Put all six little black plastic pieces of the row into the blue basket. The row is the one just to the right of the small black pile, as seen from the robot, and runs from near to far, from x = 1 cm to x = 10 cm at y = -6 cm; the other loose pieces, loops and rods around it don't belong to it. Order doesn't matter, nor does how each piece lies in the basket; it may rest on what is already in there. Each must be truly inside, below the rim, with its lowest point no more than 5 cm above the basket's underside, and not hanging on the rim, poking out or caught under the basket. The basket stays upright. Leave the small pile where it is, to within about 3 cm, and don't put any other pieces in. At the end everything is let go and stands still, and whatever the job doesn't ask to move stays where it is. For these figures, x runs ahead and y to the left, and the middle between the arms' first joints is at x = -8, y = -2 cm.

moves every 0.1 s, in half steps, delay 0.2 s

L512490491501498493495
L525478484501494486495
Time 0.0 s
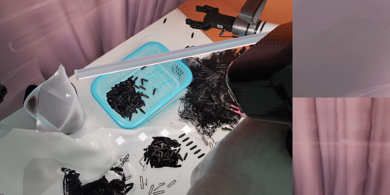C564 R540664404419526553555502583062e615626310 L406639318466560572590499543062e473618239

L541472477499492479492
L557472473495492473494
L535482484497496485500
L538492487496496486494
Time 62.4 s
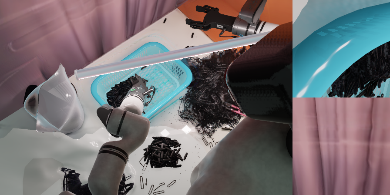C564 R540664404419526553555502583062e615626310 L499693356510570571447443563006e478619248

L506500502e493494505
L506498502e491492508
L499496504
L500496503
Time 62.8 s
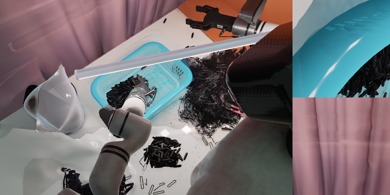C564 R540664404419526553555502583062e615626310 L500693356510569571447443563013e478619248

hold
hold
hold
hold
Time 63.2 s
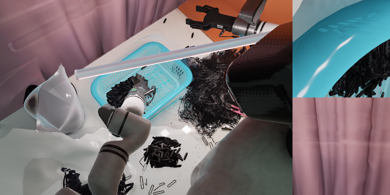C564 R540664404419526553555502583062e615626310 L500693357510569572447443562013e477619248

hold
hold
hold
hold
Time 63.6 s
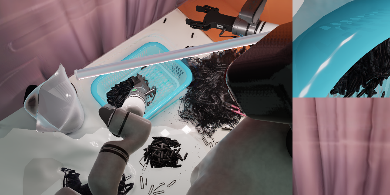C564 R540664404419526553555502583062e615626310 L500692357510569572447443562013e477618248

L495480491
L491460483
L476446466
L465438454
L457438445
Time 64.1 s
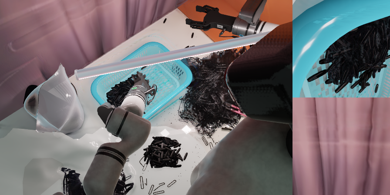C564 R540664404419526553555502583062e615626310 L500684354511568572447442562013e473616244

L451440439
L455450441496498502540
L457460445496498502540
L465470454497498500536e484480452
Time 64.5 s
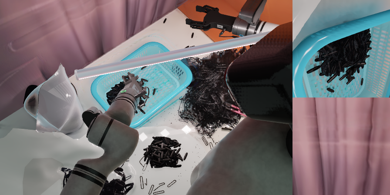C564 R540664404419526553555502583062e615626310 L493670343511568572447442563025e465611234

L467476461497498500517e491486457
L486492476498498499507
L493500489
L498502496
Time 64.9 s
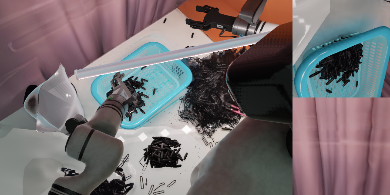C564 R540664404419526553555502583062e615626310 L488665337510569572447443563061e461607227

hold
hold
hold
hold
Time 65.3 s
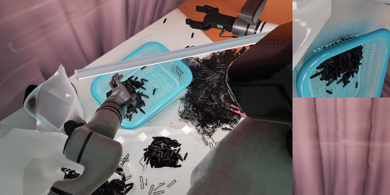C564 R540664404419526553555502583062e615626310 L488665336510569572447443563061e461607227

hold
hold
hold
hold
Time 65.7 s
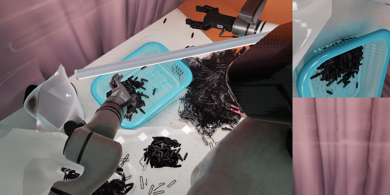C564 R540664404419526553555502583062e615626310 L488665336510569572447443563061e461607226

hold
hold
hold
hold
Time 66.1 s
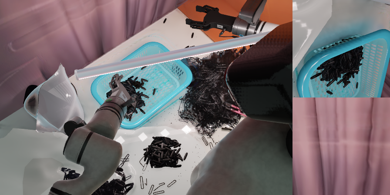C564 R540664404419526553555502583062e615626310 L488665336510569572447443563061e461607226

hold
hold
hold
hold
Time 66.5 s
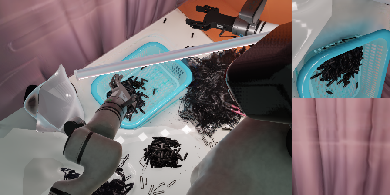C564 R540664404419526553555502583062e615626310 L488665336510569572447443563061e461607226

done
